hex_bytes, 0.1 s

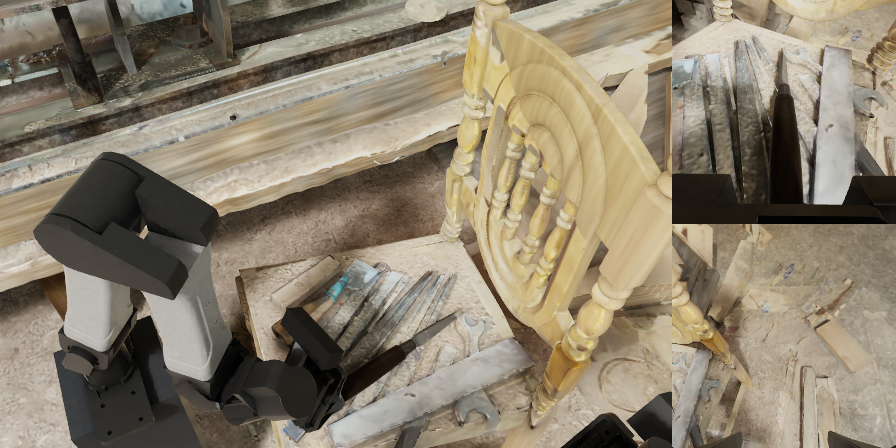R 208 502 110, 68 64 37, 48 0 -88, 74. L -7 813 371, 69 57 46, 61 -11 -78, 26. Camera 846, 0 75 66, 100 0 0

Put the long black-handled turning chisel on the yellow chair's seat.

8008008008008008000007FA801800800800800FFF
